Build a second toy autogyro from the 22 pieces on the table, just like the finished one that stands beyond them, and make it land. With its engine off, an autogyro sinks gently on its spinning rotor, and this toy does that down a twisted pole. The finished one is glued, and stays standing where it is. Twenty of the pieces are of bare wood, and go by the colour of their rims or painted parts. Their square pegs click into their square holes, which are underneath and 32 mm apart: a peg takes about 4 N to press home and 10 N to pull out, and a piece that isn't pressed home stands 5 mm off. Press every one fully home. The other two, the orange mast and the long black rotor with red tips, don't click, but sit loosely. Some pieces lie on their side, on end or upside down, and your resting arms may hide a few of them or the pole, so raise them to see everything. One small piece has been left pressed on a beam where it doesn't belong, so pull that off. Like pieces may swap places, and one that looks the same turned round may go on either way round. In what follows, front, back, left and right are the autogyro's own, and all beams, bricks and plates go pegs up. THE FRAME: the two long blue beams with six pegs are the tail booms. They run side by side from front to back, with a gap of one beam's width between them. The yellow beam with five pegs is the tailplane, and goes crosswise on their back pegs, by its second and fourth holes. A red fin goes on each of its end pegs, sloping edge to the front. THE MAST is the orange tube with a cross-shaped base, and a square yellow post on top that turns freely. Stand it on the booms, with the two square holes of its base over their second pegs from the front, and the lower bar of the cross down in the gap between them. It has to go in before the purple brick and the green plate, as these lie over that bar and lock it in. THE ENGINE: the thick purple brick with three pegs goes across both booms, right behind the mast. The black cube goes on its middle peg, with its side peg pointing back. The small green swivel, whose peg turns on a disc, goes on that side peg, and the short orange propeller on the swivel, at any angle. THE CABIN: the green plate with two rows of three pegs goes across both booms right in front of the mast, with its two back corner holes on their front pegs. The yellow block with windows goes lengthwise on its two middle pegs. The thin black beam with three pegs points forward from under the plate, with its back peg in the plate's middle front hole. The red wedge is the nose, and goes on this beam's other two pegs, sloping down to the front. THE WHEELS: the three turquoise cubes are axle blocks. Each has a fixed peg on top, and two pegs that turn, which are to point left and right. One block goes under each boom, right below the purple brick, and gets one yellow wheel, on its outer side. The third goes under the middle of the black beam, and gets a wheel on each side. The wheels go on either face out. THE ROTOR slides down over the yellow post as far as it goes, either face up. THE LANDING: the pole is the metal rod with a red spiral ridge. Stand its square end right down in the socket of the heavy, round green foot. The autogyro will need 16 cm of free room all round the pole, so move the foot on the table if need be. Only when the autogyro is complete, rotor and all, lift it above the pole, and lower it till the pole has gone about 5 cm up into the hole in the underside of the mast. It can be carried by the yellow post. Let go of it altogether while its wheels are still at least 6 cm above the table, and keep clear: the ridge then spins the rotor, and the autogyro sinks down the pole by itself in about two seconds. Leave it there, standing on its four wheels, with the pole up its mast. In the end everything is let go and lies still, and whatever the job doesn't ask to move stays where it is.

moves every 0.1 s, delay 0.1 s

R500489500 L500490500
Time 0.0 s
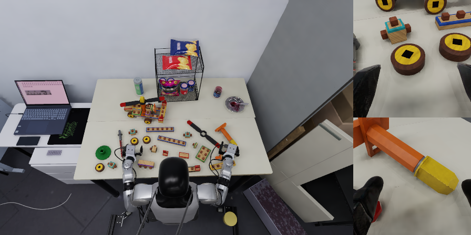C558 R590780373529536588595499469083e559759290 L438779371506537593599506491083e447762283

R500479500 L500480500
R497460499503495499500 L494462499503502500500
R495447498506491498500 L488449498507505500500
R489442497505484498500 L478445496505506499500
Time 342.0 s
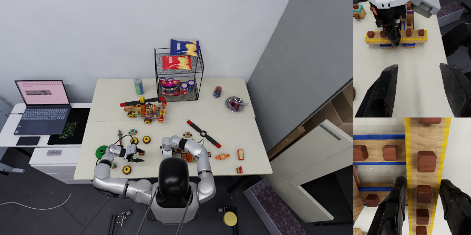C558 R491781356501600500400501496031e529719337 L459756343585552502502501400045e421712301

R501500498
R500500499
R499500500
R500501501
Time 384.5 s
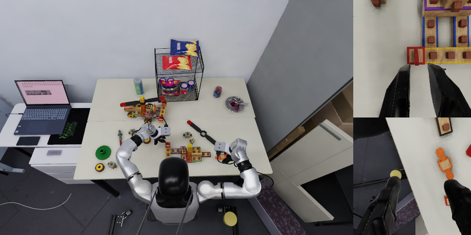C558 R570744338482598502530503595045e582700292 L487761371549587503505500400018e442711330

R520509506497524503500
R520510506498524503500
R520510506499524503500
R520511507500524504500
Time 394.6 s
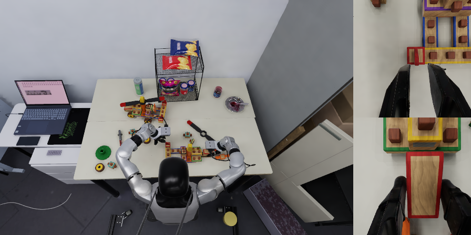C558 R553777358449586497494500600031e575716318 L487761371549587503505500400019e442711330

R493504498
R496504499
R498505498
R500505499
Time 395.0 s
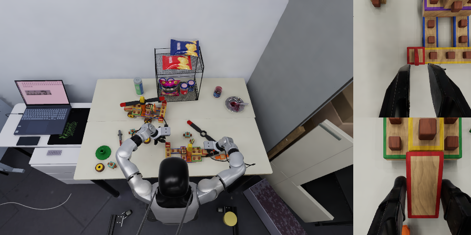C558 R551778358449586497494500600031e575716318 L487761371549587503505500400019e442711330

R500505499
R500505498
R501505498
R501504497
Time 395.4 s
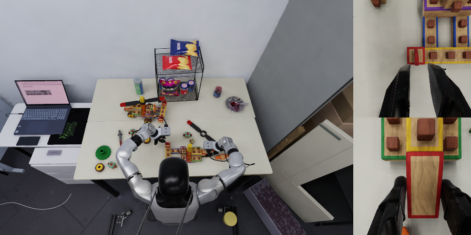C558 R550778358449586497494499600031e575716318 L487761371549587503505500400019e442711330

R501504497
R501504497
R501504497
R501502498
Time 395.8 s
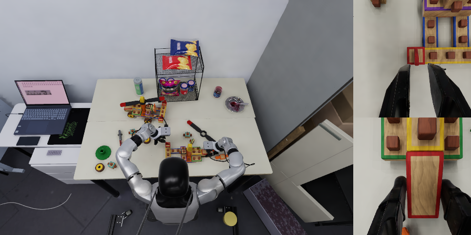C558 R550779358449586497494500600031e575716318 L487761371549587503505500400019e442711330

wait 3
R500501499
R500502499
R500502500
R501502501
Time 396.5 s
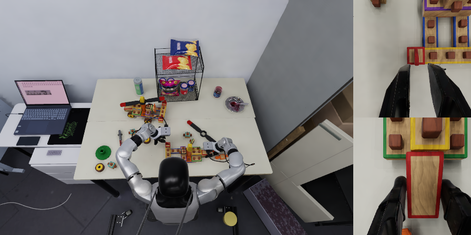C558 R550780357449586496493500600031e575717318 L487761371549587503505500400019e442711330

R500502501
R499502500
R499502501
R500502502
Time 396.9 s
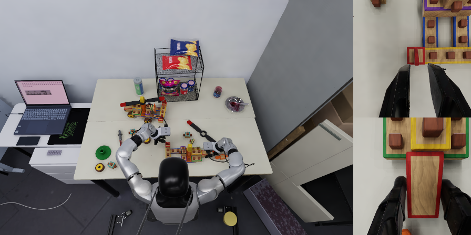C558 R550780357449586496493500600031e575717319 L487761371549587503505500400019e442711330

R501501503
R501502502
R502502502
R502502501
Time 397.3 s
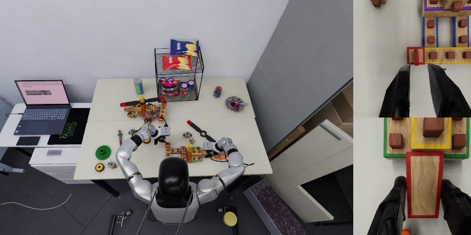C558 R550780357449586495492501600031e575717319 L487761371549587503505500400019e442711330

R502502500
R501502500
R501502499
R500502499
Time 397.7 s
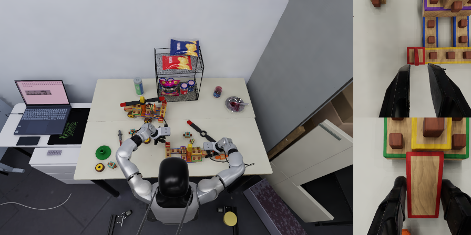C558 R550780357449586496492500600031e575717319 L487761371549587503505500400019e442711330

R499502500
R499503500
R500504501
R501504502
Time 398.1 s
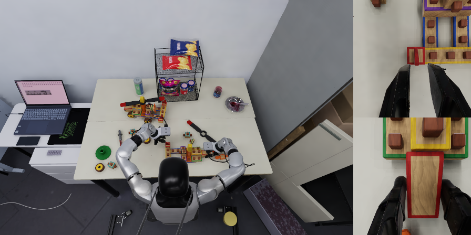C558 R550780357449586497493500600031e575717318 L487761371549587503505500400019e442711330

R501504502
R500504501
R500504501
R500504501
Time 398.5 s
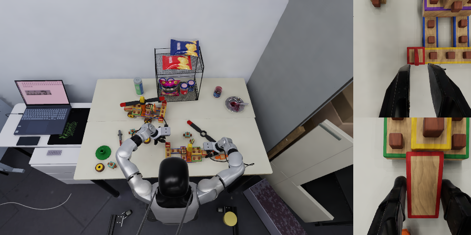C558 R550780357449586496492500600031e575717319 L487761371549587503505500400019e442711330

R500504501
R500504501
R500504501
R500504501
R500504501
R500504501
R500504501
R500504501
R500504501
R500502501
R500499500500500500490
R500498500
R500497500
R500495500
R500493501
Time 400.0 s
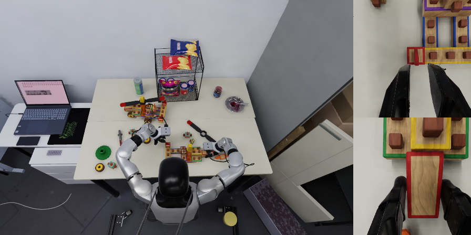C558 R550780357449586496492500600031e575717319 L487761371549587503505500400019e442711330

R500492501
R500493502
R503493503
R506493504501502500490
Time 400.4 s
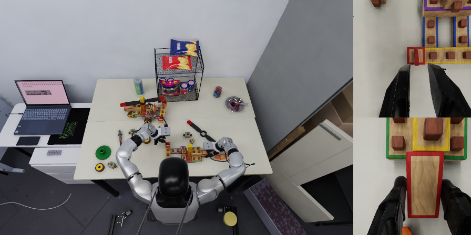C558 R550779357449586495491501600031e575716318 L487761371549587503505500400019e442711330

R508492505
R507491506
R505493505
R503497505
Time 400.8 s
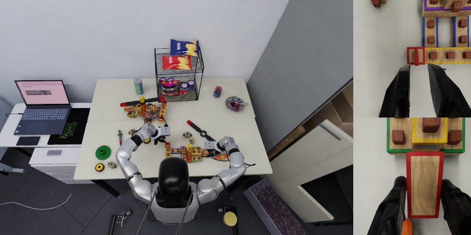C558 R553777357450586495493501600031e575716318 L487761371549587503505500400019e442711330

R501500504
R501501503
R500500502
R499498502
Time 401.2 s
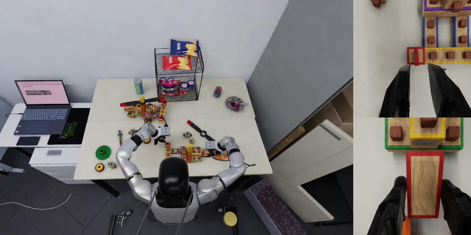C558 R554778357450586496493501600031e575716318 L487761371549587503505500400019e442711330

R499498502
R499498502
R499498502
R500499502
hold
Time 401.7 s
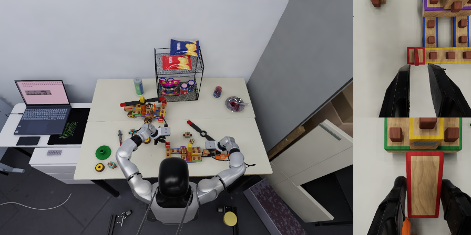C558 R553777358449586496493500600031e575716318 L488761371549587503505500400019e442711330

hold
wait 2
R497501500
R494502500500501501490
R492504500
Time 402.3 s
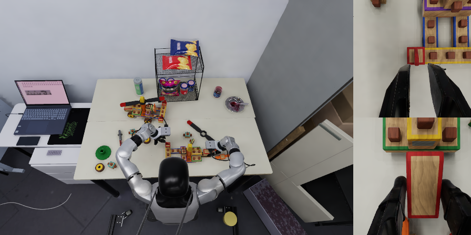C558 R553777358449586497493500600031e575716318 L488761371549587503505500400019e442711330

R493504500
R495504500
R497505499
R498505499
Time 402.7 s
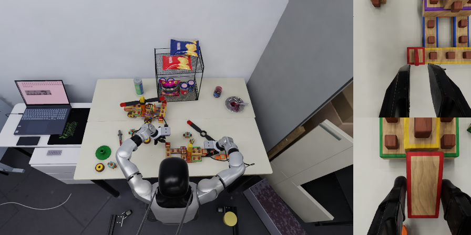C558 R551778359448586498494499600031e575717319 L488761371549587503505500400019e442711330

R500504498
R501503498
R501503498
R501503498
R501503498
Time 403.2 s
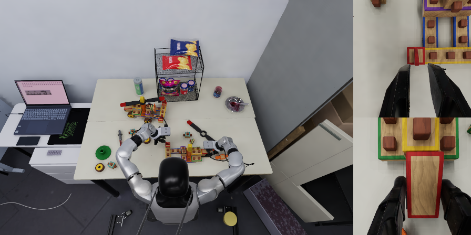C558 R550779359448585498494499600031e575717319 L488761371549587503505500400019e442711330

R501502498
R501501499
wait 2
R501501499
R501502499
R500502499
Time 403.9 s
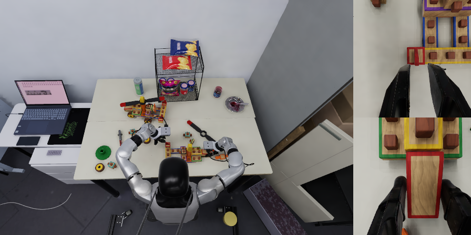C558 R550780358449586497494500600031e574717319 L488761371549587503505500400019e442711330

R500502500
R501502500
R501502500
R501501501
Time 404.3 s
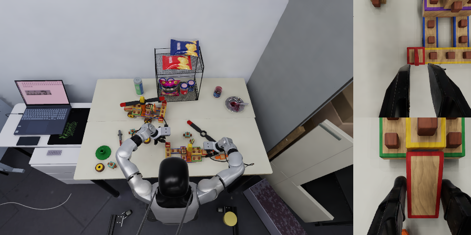C558 R550780358448586497494500600031e574718319 L488761371549587503505500400019e442711330

R500501502
R500501502
R499500501
R499500500
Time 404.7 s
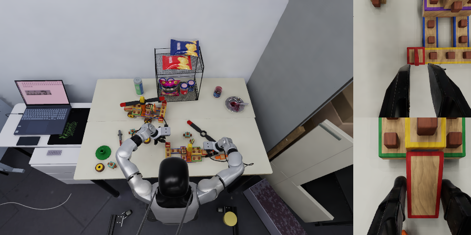C558 R550781358449586497494500600031e574718319 L488761371549587503505500400019e442711330

R498500499
R500499499
R501499498
R501500499
